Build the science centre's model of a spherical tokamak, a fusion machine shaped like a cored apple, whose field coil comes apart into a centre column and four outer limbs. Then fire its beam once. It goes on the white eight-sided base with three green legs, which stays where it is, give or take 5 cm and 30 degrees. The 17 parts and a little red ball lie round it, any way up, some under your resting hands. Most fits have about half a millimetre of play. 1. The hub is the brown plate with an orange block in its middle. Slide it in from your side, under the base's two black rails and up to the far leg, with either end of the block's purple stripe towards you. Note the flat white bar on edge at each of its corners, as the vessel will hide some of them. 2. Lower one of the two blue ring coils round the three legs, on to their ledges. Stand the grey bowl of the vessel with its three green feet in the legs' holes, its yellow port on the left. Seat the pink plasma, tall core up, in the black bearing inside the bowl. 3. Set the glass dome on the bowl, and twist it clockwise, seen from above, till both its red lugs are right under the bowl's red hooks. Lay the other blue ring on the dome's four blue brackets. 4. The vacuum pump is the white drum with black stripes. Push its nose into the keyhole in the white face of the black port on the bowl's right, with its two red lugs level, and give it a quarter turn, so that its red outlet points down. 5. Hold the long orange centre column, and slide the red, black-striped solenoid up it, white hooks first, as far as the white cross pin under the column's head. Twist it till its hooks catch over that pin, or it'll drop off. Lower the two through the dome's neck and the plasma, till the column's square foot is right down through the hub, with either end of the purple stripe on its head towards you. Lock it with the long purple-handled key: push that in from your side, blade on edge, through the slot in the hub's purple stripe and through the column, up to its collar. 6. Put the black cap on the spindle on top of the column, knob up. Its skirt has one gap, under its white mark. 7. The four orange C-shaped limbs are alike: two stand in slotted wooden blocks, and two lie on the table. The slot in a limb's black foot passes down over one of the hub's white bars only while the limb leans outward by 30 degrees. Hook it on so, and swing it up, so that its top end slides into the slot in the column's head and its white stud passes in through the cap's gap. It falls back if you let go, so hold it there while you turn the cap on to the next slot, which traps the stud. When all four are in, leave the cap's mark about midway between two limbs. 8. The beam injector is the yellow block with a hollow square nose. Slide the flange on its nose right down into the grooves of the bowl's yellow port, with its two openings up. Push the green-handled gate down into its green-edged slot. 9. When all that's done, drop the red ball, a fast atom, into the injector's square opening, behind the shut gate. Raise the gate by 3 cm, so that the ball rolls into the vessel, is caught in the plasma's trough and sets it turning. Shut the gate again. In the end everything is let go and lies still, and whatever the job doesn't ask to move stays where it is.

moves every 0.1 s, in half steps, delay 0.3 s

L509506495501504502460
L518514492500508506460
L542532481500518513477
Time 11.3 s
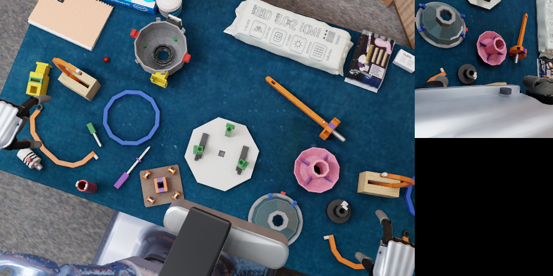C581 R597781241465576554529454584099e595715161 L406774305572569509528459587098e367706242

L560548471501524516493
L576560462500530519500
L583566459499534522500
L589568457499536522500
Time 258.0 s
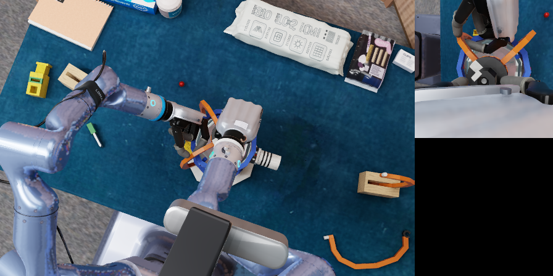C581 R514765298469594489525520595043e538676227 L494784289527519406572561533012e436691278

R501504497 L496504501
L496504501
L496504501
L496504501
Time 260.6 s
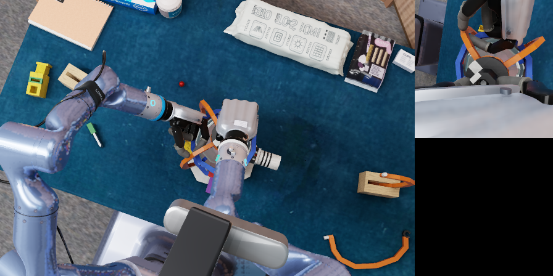C581 R514767298472594482505520598033e546676225 L494784289527519406572561533012e436691278

R500500500501448502490 L496504501
R500500500501448502490 L496504501
R499500498499450503490 L496504501
R499500498498450501490 L496504501
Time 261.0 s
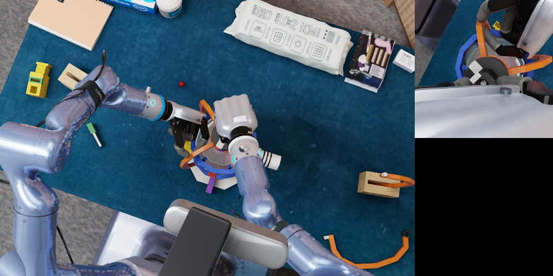C581 R514767298481595474469520593033e557677222 L494784289527519406572561533012e436691278

R501500497500450500490 L496504501
R502500499502448499490 L496504501
R502500499500448500490 L496504501
R502502499499448498490 L496504501
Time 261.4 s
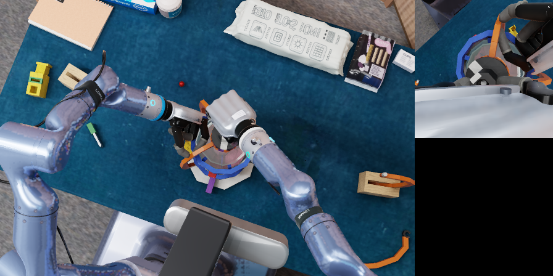C581 R514767298491594468438520576033e559678222 L494784289527519406572561533012e436691278

R502502499500450500490 L498504501
R502502499500456500490 L498504501
R502502499500460500490 L497504499
R502500499500472500490 L497504499
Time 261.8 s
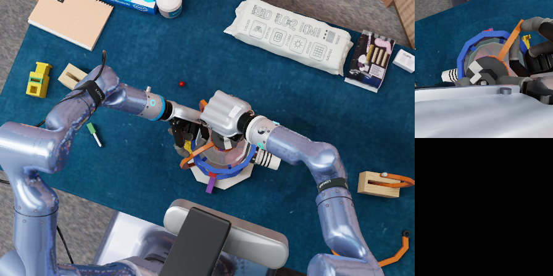C581 R514767298504595468414520547033e557685228 L494784289527519406572561533012e436691278

R502500499500482500490 L498504501
R502500499500492500490 L498504501
L496504501
L496504501
